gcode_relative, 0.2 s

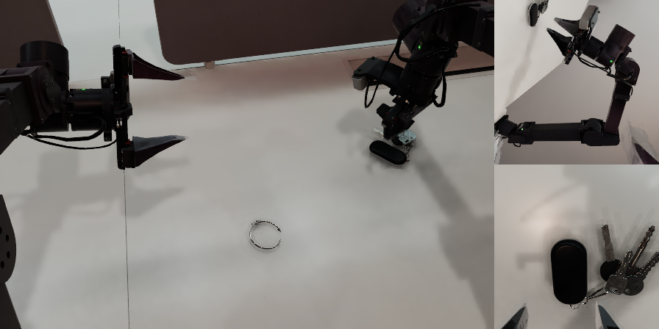R 435 -278 78, 8 8 -99, 62 -78 -2, 46. L 409 101 214, 3 -98 -18, 42 -15 90, 87. Camera -113 104 683, 64 -13 -75, -20 -98 0

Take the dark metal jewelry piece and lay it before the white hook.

T1 G91 G1 X0.6 Y0.2 Z-0.5 A0.0 B0.0 C0.0 S45.5
T2 G91 G1 X0.0 Y0.0 Z0.0 A0.0 B0.0 C0.0 S88.0
